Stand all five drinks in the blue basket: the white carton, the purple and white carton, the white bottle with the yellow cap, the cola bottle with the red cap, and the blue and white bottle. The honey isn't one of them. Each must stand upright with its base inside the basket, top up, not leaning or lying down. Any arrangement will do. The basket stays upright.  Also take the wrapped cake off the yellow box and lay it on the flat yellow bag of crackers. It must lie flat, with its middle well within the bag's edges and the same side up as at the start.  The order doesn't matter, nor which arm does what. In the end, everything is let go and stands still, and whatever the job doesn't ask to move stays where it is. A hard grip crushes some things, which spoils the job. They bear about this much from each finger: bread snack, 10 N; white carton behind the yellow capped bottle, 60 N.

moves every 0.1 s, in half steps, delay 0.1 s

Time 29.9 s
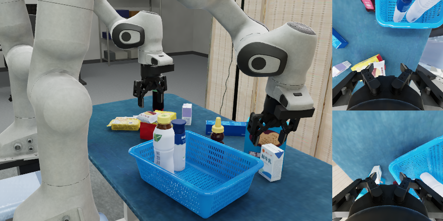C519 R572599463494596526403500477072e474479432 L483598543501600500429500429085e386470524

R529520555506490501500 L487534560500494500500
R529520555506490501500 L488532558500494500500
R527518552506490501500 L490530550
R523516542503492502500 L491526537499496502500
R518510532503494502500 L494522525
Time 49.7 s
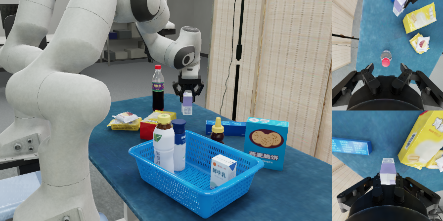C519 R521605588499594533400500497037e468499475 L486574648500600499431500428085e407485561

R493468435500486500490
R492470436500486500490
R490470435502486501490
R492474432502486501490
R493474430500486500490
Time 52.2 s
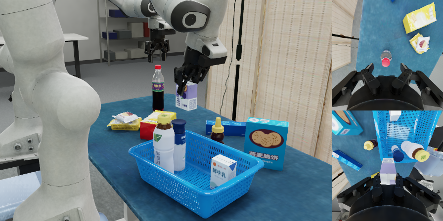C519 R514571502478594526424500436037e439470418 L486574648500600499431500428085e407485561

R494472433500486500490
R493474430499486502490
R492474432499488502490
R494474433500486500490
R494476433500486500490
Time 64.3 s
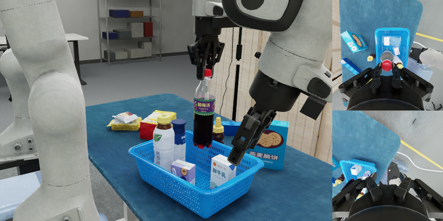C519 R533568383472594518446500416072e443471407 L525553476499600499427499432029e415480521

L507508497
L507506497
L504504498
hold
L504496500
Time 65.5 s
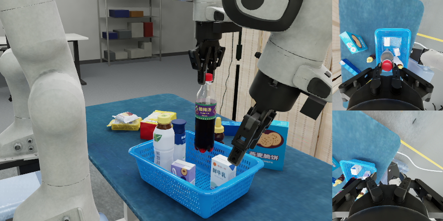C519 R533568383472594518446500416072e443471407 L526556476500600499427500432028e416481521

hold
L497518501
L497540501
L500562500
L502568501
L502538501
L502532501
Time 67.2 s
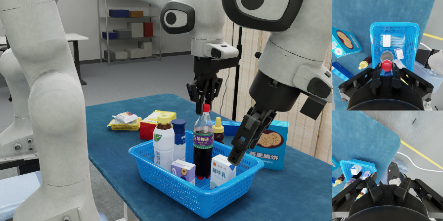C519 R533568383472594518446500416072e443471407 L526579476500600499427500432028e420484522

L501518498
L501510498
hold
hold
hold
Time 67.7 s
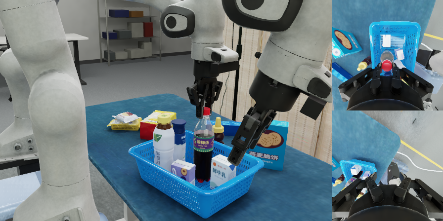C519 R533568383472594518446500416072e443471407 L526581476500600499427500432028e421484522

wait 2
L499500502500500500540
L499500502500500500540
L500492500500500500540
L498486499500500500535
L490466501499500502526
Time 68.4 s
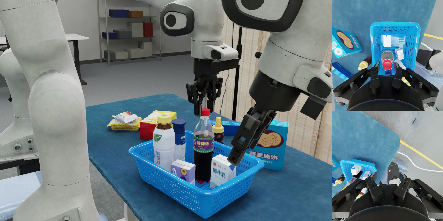C519 R533568383472594518446500416072e443471407 L526579476501600500427500432055e419483522

L482446506499500502517
L473436509499500502508
L470442510
L473456507
L477460507
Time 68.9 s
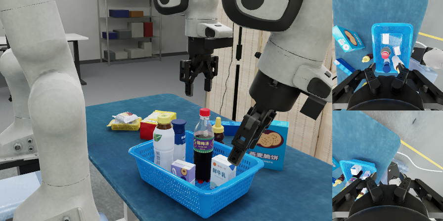C519 R533568383472594518446500416072e443471407 L520563478501600499427500432072e411478521

L482472506
L488480504
L495496501
hold
L500506500
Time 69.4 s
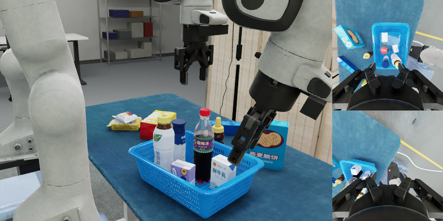C519 R533568383472594518446500416072e443471407 L518558478501600499427500432072e407476521

L500506500
L500506500
L500504500
hold
hold
hold
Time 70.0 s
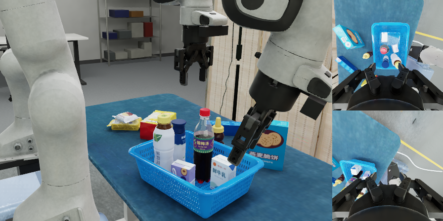C519 R533568383472594518446500416072e443471407 L518558479500600499427499432072e407476521

hold
hold
hold
hold
hold
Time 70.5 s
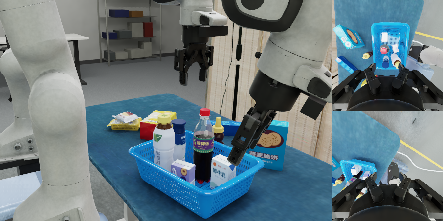C519 R533568383472594518446500416072e443471407 L518558479500600499427499432072e407476521

hold
hold
hold
hold
hold
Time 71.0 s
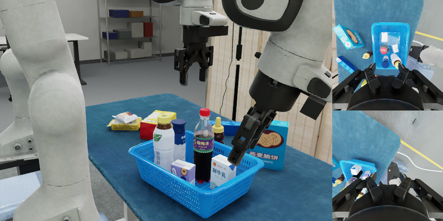C519 R533568383472594518446500416072e443471407 L518558479500600499427499432072e407476521

done
